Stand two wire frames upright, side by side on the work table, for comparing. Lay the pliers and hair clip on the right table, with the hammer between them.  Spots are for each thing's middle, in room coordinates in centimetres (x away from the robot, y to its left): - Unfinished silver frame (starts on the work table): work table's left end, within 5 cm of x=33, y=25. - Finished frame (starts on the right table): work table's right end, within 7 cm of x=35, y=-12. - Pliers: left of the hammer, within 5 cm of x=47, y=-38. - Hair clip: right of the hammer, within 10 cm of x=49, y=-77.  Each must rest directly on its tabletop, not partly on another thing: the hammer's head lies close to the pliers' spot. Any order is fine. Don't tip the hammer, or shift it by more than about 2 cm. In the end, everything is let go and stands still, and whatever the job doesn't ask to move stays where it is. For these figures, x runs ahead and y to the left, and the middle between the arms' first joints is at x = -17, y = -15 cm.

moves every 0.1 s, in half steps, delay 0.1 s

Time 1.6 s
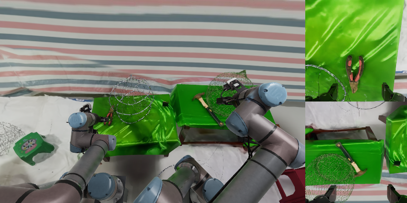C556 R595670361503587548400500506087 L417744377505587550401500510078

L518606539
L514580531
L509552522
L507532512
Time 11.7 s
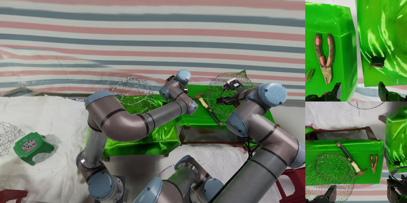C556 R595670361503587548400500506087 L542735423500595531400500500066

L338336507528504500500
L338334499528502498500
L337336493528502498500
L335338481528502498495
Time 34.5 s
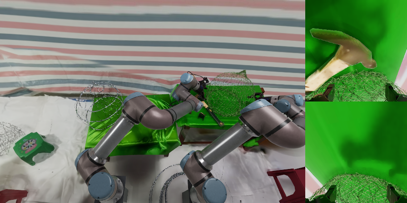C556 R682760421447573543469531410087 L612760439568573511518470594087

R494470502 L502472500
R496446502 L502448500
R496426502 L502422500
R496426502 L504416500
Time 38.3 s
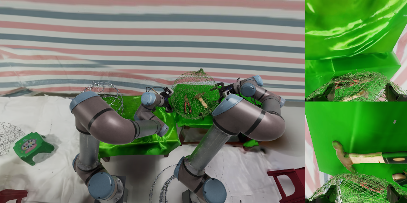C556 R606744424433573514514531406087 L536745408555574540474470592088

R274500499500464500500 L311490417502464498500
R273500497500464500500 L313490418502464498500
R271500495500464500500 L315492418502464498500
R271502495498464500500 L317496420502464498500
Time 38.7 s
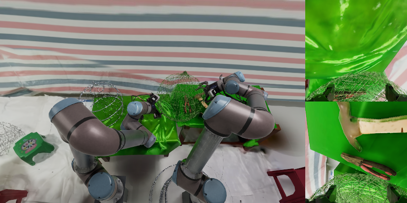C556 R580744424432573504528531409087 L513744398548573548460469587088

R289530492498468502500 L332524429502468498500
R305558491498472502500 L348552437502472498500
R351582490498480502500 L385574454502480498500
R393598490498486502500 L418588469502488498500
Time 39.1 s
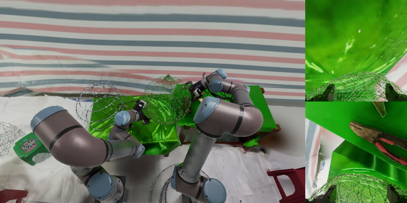C556 R555746424432573495540531414087 L492748389541573554449469580088

R431586490498492500500 L449578483502492498500
R458572492 L471564492
R474556493 L486546495
R484544493 L494534498
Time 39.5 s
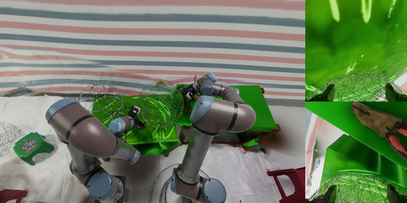C556 R546757423432573492543531415087 L484758386539573556446469578088

R488530495 L498522500
R490520495 L500512502
R492512494 L500504502
R492508494
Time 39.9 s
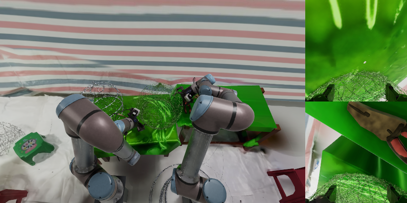C556 R545760423432573492544531416087 L483761386539573556445469578088

R492506494
R494504494 L500496502
R494504494 L502496502
R494504494 L502496502
R494504494 L502496502
R494502494 L502496502
R494502494 L502496502
R494502494 L502496504
R494502494 L500496504
R494502494 L500496504
R494502494 L500494504
R502502500 L492494498
R510502505 L484494493
R519500511 L477492489
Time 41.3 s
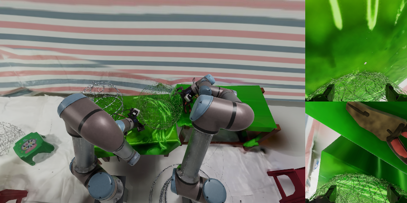C556 R545761423432573492544531415087 L483762385539573556445469578088

R525500517 L473492485
R523498515 L477494487
R517500509 L483496491
R510500505 L490496495
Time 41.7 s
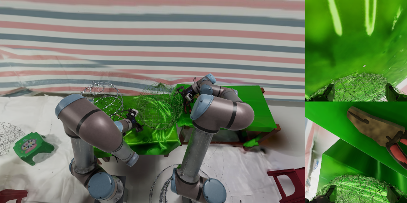C556 R547761424432573491544530415087 L481761384539573556445469578088

R506500502 L494496498
L496496500
L498496500
L498498500
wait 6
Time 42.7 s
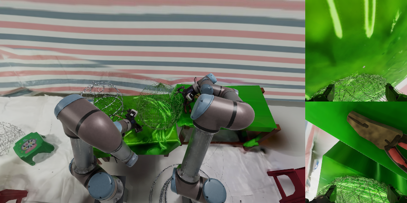C556 R548761425432573491544530415087 L480761383539572557445469578088

R504488504 L496482500
R508474508 L496468500
R521444513 L492434498
R531418518 L492406496
R551402511494522498500 L486364493498500500500
R568398502488542499500 L481334489498496500500
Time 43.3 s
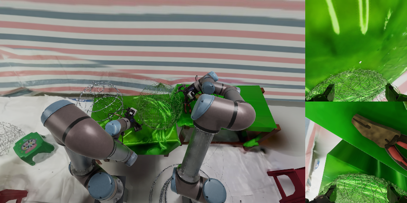C556 R550756426432573491544530415087 L479755383539573557445469577088

R573424484480568495500 L471308484492486496500
R572454470474586495500 L461294478486476495500
R568480460470598494500 L448286473479464491500
R564498454468606494500 L440282467473454489500
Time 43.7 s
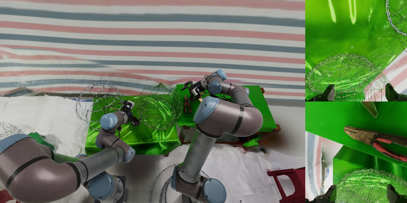C556 R559746425433574502522523405087 L476733382537574556441472576088

R559506453468610494500 L432282464469448488500
R557510453468612494500 L430280462467442486500
R555510453468612494500 L428286462467442486500
R556510455466612494500 L430292462467442486500
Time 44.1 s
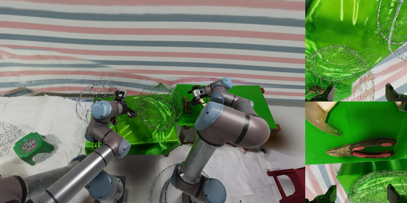C556 R566747420440578520479509403087 L469708379529579554425484564088

R554510455466612494500 L438314465471448488500
R554510455466612494500 L444336469473454489500
R554512455466612494500 L456372474480464493500
R554512457467614492500 L467402482484474495500
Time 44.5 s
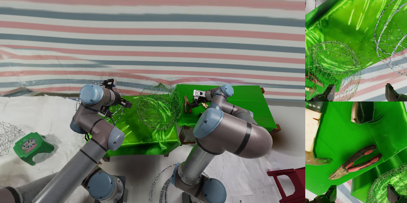C556 R573748415456583533437497423087 L462685375522584549412496547088

R554512455467614492500 L479436487490482497500
R552512455467614492500 L488462493494490498500
R553510453467612492500 L494480496498494498500
R555510451467612492500 L496490498
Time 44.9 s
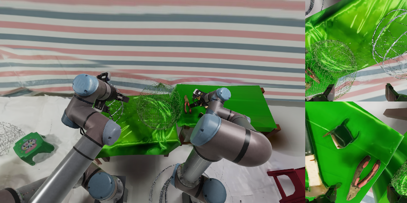C556 R580750409476590537408491461087 L459676373519586546408499539088

R557512449467612492500 L498494498
R561512446467612492500 L498496498
R561514442467610492500 L500496498
R563514442467606492500
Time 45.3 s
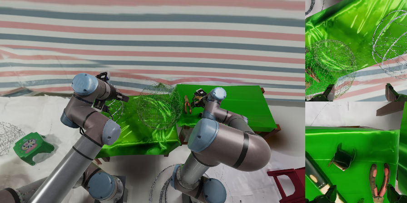C556 R587752403495595530401492508087 L458675373519586546408500538088

R555530453474588493500
R546550461480570495500
R533556476486546497500
R519558487492528498500
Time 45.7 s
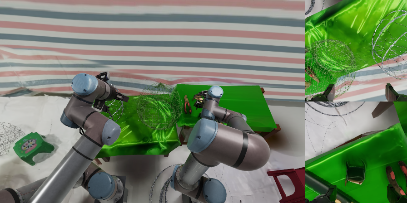C556 R594755397507598518411498546087 L458675373519586547408500538088

R510542493496516498500
R504530496498508500500
R502516496
R500510498
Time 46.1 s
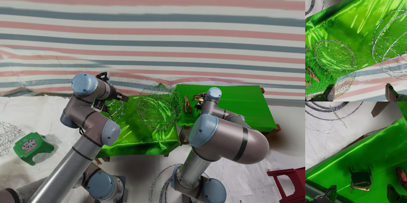C556 R596760396509598515416500554087 L458675373519586547408500538088

R500504498
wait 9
R500514502500496498500
R500530506500492498500
R500540506500490498500
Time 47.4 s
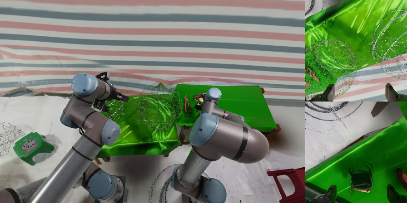C556 R596762396509598515416500554087 L458675373519586547408500538088

R498548506500488500500
R498546504500492500500
R498542502
R500530502500496500460
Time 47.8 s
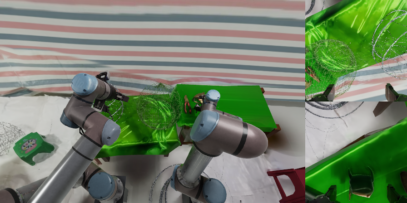C556 R596767397509598515414500551087 L458675373519586547408500538088

R500520500500498500460
R500510500500498500460
R500506500
R500502500500500500460
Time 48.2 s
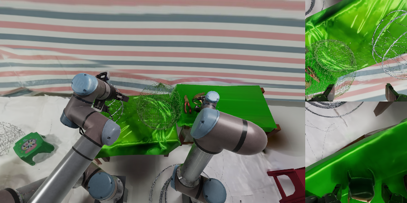C556 R596769397509598516413500550063 L458675373519586547408500538088

R500502500498500500460
R500502500498500500460
R500502500498500500460
R500486498498500500460
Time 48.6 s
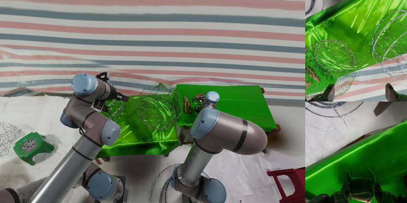C556 R596769397509598515413500550048 L458675373519586547408500538088

R500470498
R504438498
R510406501
R557412521
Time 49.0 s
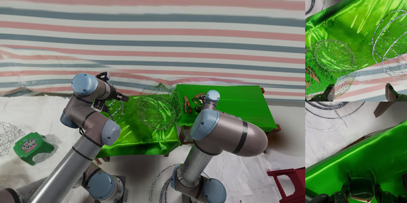C556 R596767396508599514413500550048 L458675373519586547408500538088

R604426540
R648450560
R678470574
R695486581
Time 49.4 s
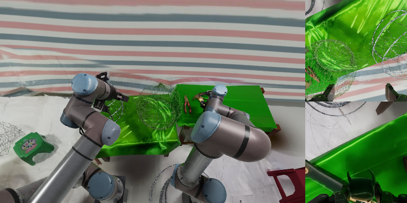C556 R606757401509599515413500550048 L458675373519586547408500538088

R705494585
R709500586
R711502586
R711502586
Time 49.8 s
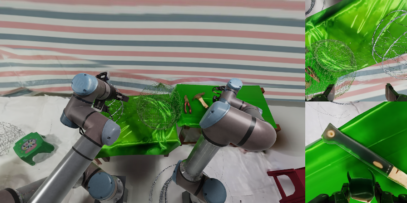C556 R630756411509599515413500550048 L458675373519586547408500538088

R711502586
R685522576
R660544567
R613562546
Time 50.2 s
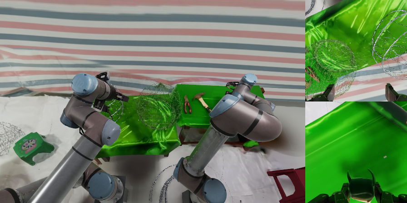C556 R654757421509599515413500550048 L458675373519586547408500538088

R572574530
R541566516
R521556509
R510540505
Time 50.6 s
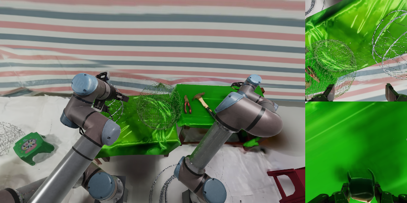C556 R665765425508599514413500550048 L458675373519586547408500538088

R506530504
R504518502
R502512500
R502508500
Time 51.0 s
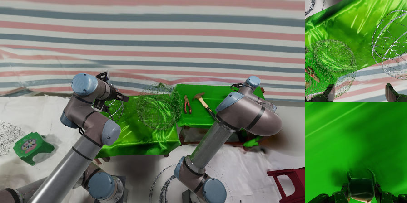C556 R666769426509599515413500550048 L458675373519586547408500538088

R500504500
hold
hold
R500502500502500500539
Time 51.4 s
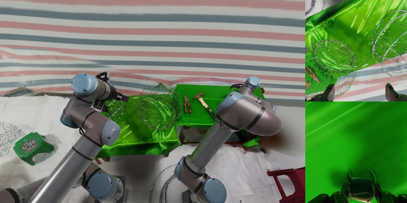C556 R666769426509599515413500550048 L458675373519586547408500538088

R500502500502500500539
R500502500500500500539
R500500498500500500539
R500486498500500500532
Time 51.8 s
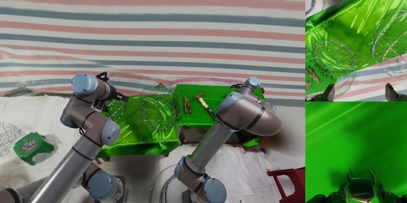C556 R666770426509598515413500550064 L458675373519586547408500538088

R500472496500500500516
R498440494
R498412492
R495380490
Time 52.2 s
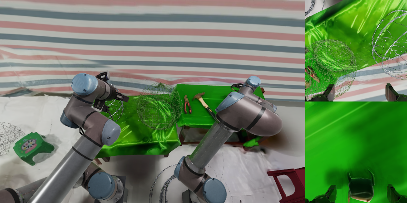C556 R666767425508599515413500550087 L458675373519586547408500538088

R495358488
R493356488
R493360488
R495386490
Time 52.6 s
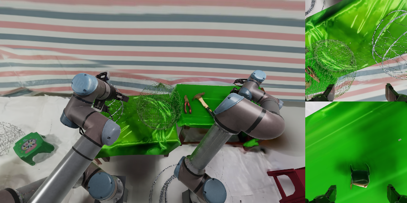C556 R665752424508599515413500550087 L458675373519586547408500538088

R498408492
R498438496
R500460498
R500476500
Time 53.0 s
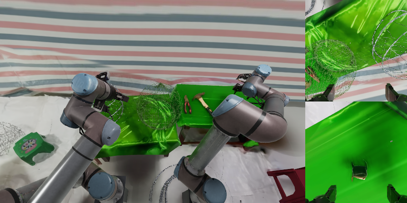C556 R664741423508599515413500550087 L458675373519586547408500538088

R500486500
R502490500
R502494500
R502496500
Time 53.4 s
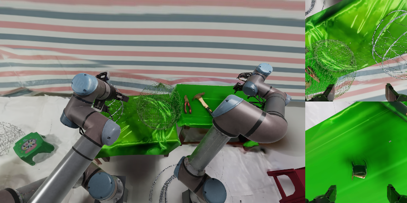C556 R664739423508599515413500550087 L458675373519586547408500538088

hold
hold
hold
hold
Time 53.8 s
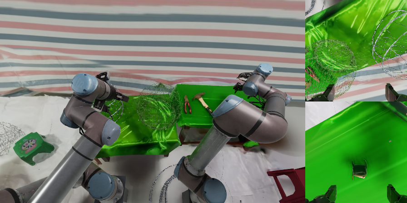C556 R664739423508599515413500550087 L458675373519586547408500538088

hold
hold
hold
hold
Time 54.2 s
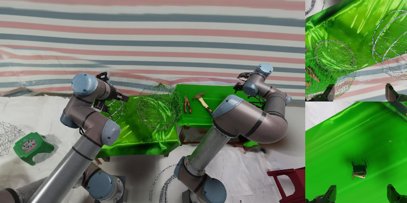C556 R664739423509599515413500550087 L458675373519586547408500538088

hold
hold
hold
hold
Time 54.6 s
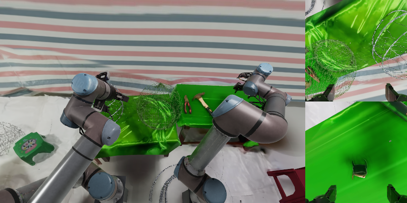C556 R665739423509598515413500550087 L458675373519586547408500538088

done
